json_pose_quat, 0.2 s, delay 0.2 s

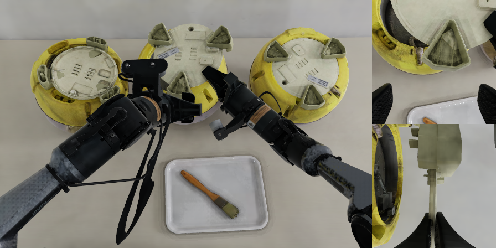R 403 -33 273, 72 69 3, -18 15 97, 4. L 322 52 283, 57 -20 -80, -11 -98 17, 83. Camera -3 -11 863, 44 4 -90, 2 -100 -4
{"right": {"position": [0.403, -0.033, 0.273], "rotation": [0.357, 0.198, 0.669, 0.621], "gripper": 0.004}, "left": {"position": [0.322, 0.052, 0.283], "rotation": [0.097, 0.948, -0.025, 0.303], "gripper": 0.083}}

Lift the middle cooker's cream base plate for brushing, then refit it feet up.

{"right": {"position": [0.403, -0.026, 0.271], "rotation": [0.372, 0.169, 0.673, 0.617], "gripper": 0.000}, "left": {"position": [0.331, 0.051, 0.299], "rotation": [0.095, 0.937, -0.044, 0.333], "gripper": 0.084}}
